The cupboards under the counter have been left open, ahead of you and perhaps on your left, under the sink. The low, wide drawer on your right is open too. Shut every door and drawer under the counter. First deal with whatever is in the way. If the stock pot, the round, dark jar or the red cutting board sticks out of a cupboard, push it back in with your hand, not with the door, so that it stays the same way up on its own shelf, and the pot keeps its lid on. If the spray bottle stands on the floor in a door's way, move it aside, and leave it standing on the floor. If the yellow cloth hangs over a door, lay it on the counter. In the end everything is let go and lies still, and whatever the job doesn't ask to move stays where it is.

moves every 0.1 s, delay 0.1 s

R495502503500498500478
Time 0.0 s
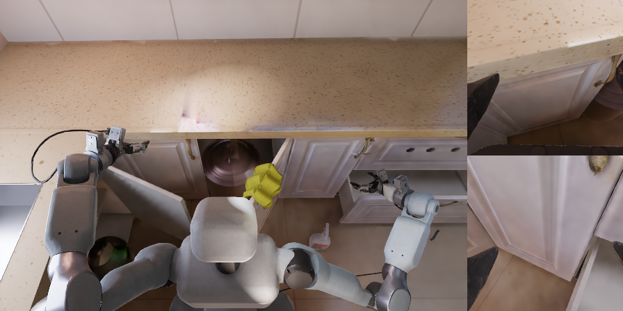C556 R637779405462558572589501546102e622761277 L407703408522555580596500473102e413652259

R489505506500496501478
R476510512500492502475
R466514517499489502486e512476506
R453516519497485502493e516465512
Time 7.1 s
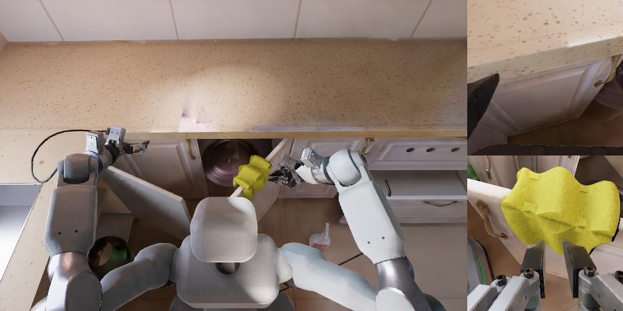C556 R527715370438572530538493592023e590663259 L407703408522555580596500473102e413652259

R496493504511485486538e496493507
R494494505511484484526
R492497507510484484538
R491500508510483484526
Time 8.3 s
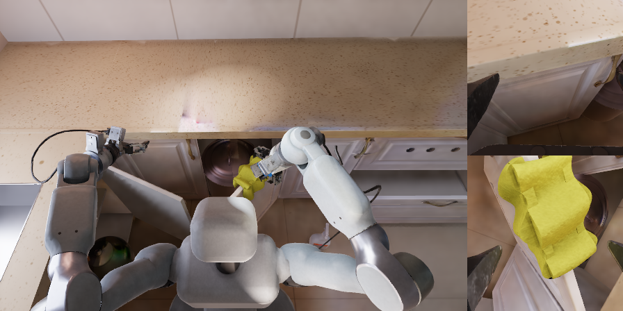C556 R519713377473592528448461576096e580650275 L407703408522555580596500473102e413652259

R490496507502482482500
R490494506502482482500
R490493506501484483500
R491493505500486484500
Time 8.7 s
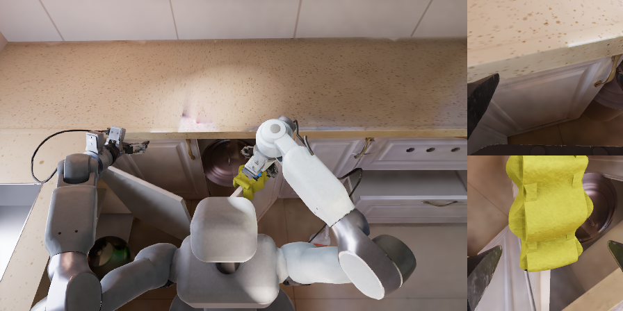C556 R515712379490596527422476558096e572645282 L407703408522555580596500473102e413652259

R493495504500490489500
R495496503500493494500
R499498502500497497500
hold
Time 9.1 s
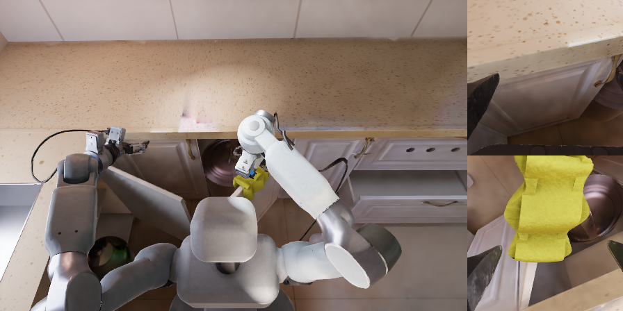C556 R513710380500596526412488547096e566642286 L407703408522555580596500473102e413652259

hold
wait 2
R500505500499500499500
R499511500498499498500
R499519499497499497500
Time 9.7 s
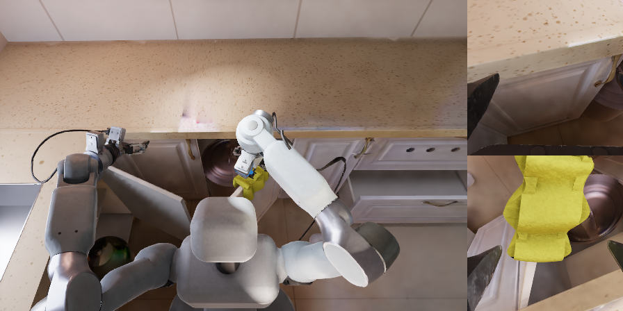C556 R513711380502597526412489546096e565642287 L407703408522555580596500473102e413652259

R499523498495499496500
R500522498496500497500e500499515
R500519499497500499500e505500513
R499516499
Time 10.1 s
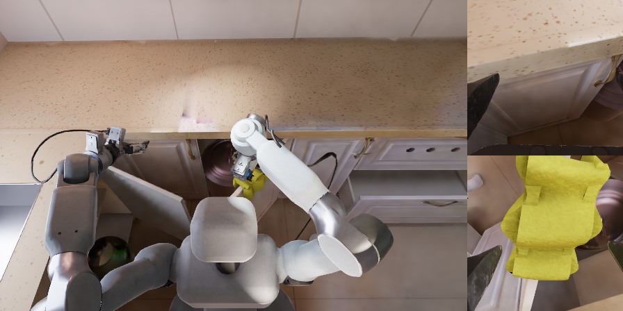C556 R513719380506598521412495546096e563641291 L407703408522555580596500473102e413652259

R500513499
R501507499500500500460
R501503499500500500460
R501501500500500500460
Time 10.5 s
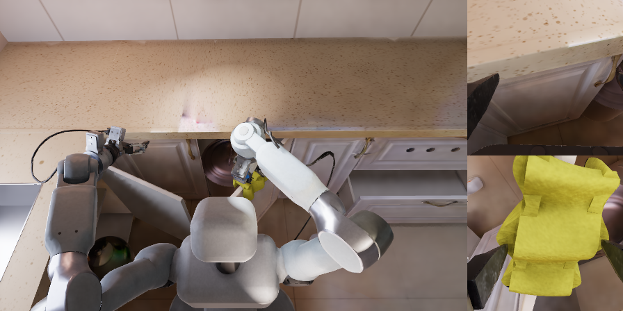C556 R512722380506598520411496546077e563641293 L407703408522555580596500473102e413652259

R500501500500500500460
R501501500500500500460
R501501500500500500460
R501501499500500500460
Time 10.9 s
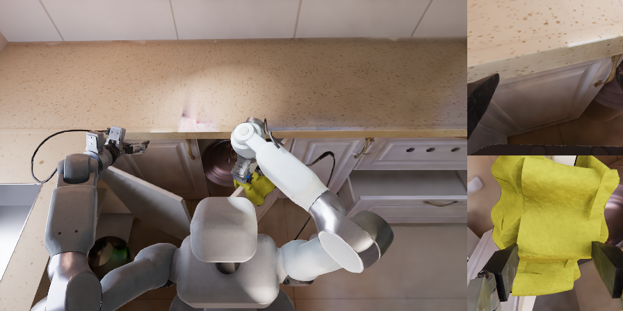C556 R512722380506598521411496546062e564641293 L407703408522555580596500473102e413652259

R501501499500500500460
hold
hold
hold
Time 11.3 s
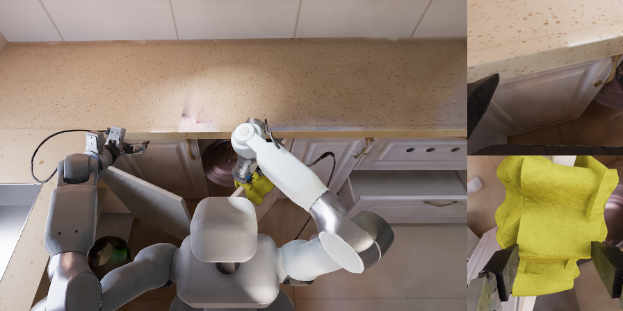C556 R513723380506598521411495546061e564641293 L407703408522555580596500473102e413652259

hold
hold
hold
hold
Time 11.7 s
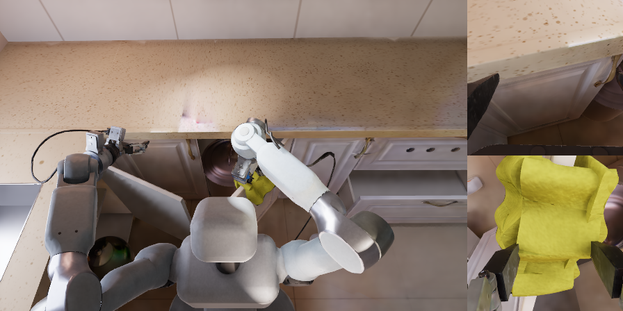C556 R513723380506598521411495546061e564641293 L407703408522555580596500473102e413652259

hold
hold
hold
hold
hold
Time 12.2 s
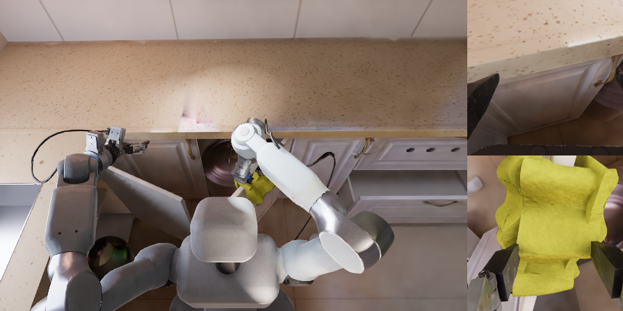C556 R513723380506598521411495546061e564641293 L407703408522555580596500473102e413652259

hold
hold
hold
R500493501501498500490
R500487502503496501490
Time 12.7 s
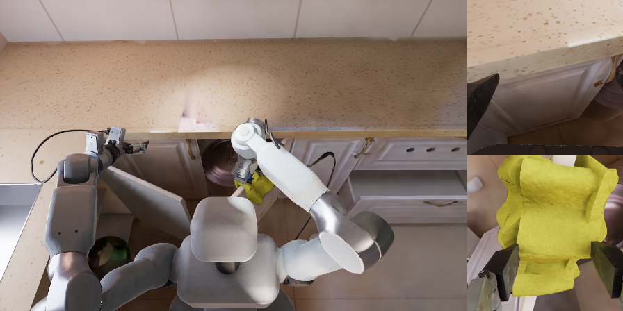C556 R513723380506598521411496545061e564641292 L407703408522555580596500473102e413652259

R499476503506493502490
R498467503508491502460
R498456504510490501460
R499449505512490500460
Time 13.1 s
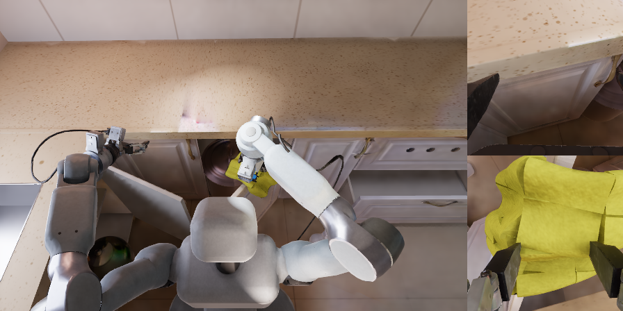C556 R514716380502596526408492537059e569643289 L407703408522555580596500473102e413652259

R499445508514493499490
R500445509515496497490e507504488
R501446513516498496490e501502490
R500447515516500497490
